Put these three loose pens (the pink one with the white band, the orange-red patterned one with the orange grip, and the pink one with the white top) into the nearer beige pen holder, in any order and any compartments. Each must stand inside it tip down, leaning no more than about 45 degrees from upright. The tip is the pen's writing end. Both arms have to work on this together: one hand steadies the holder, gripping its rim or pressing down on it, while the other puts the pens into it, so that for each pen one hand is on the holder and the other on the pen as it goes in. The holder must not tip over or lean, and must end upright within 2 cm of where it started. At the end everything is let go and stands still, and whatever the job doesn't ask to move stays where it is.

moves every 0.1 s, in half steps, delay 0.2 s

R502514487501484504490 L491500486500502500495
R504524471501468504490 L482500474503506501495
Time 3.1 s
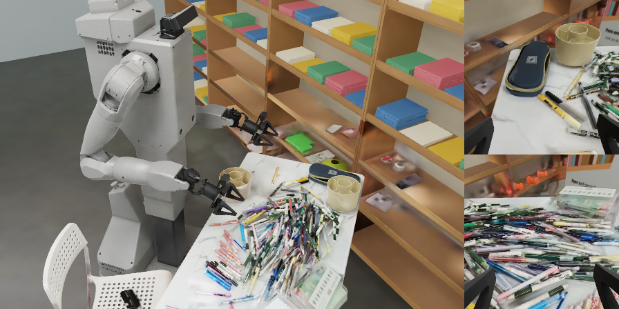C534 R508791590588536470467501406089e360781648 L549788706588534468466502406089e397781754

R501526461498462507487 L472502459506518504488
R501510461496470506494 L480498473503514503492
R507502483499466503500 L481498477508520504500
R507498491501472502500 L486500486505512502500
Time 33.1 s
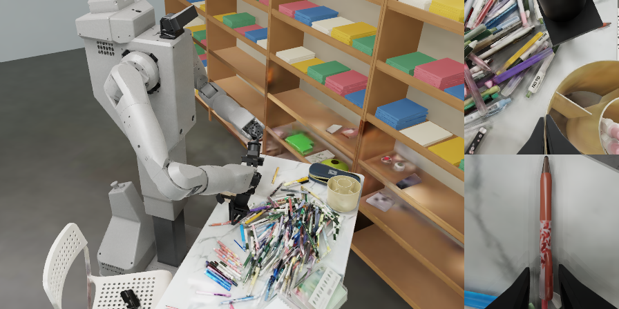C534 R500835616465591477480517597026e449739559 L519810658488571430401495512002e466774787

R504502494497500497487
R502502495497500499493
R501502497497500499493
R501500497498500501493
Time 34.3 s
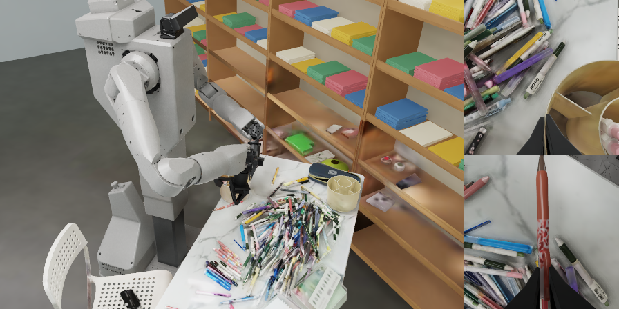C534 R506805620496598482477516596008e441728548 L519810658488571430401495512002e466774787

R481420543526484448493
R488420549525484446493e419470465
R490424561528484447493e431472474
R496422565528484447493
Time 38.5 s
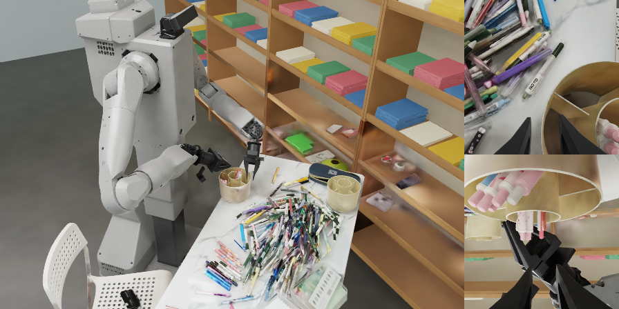C534 R496792661577553535459499591021e403743547 L518808658488571430401494512024e466774787

R480464433 L514438550
R485470440 L507454550
R493484464 L501480532
R498494484 L497498514
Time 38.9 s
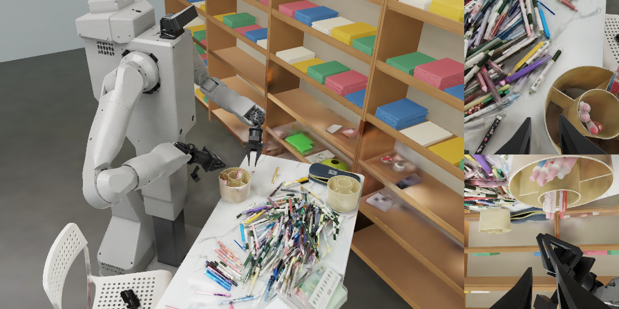C534 R491784649577554535459500591021e394730540 L521794664489570430401496512024e468770793

L494502502
L495500498
L497500497
hold
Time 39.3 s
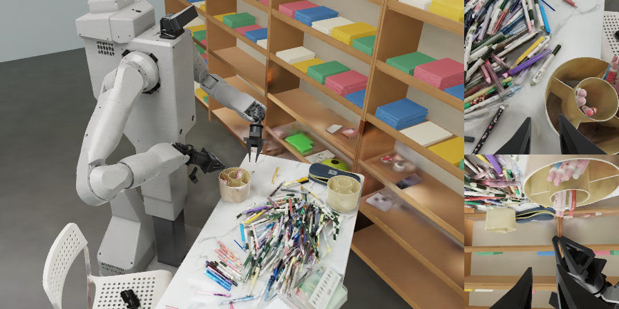C534 R490783646577554534459501591021e391726539 L521793668489571430401496511024e468767796

hold
hold
hold
hold
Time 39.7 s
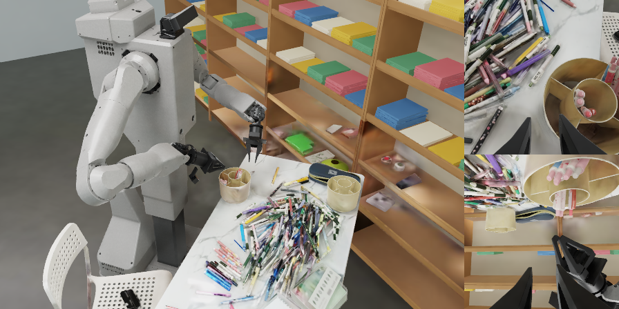C534 R490783646577554534460500591021e391726539 L521793668489571430401495512024e468768796

hold
hold
hold
hold
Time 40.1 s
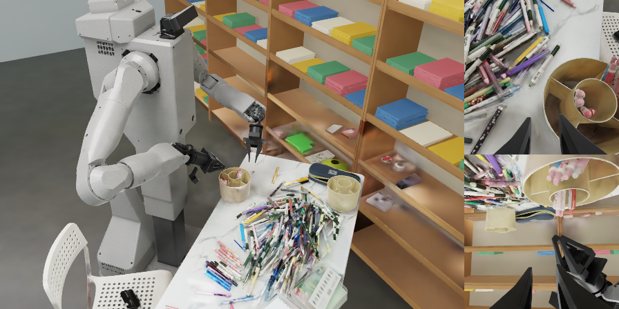C534 R490783646577554534460500591021e391726539 L521793668489571430401495512024e468768796

hold
hold
hold
hold
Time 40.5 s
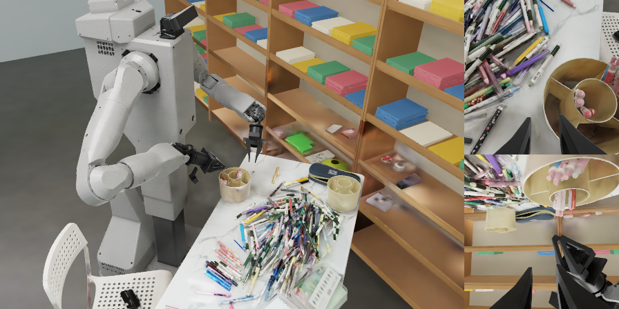C534 R490782646577554534460500591021e391726539 L521793668488571430401495512024e468768796

hold
hold
hold
hold
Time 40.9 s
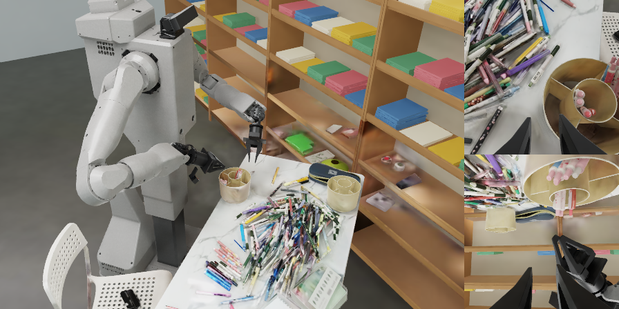C534 R490782646577554534460500591021e391726539 L521793668488571430401495512024e468768796

done
